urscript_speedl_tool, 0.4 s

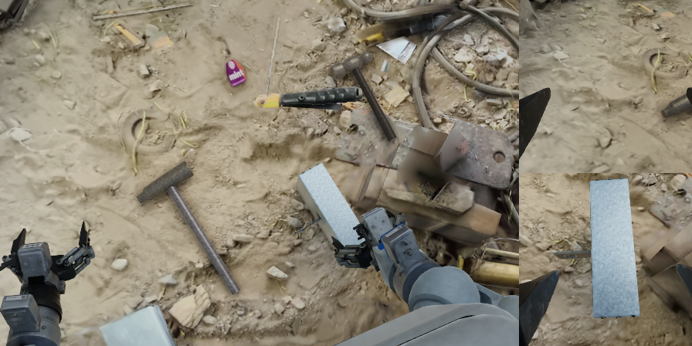R 174 1147 160, -29 83 48, 86 0 51, 94. L -357 1096 152, -10 55 83, 99 0 12, 101. Camera 1332, 0 98 22, 100 0 0

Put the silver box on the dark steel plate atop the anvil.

speedl(in_tool([-0.003, -0.002, 0.118, 0.00, -0.01, 0.00]), a=5) # right
rq_move(73) # right
speedl(in_tool([0.000, 0.000, 0.000, 0.00, 0.00, 0.00]), a=5) # left
rq_move(0) # left
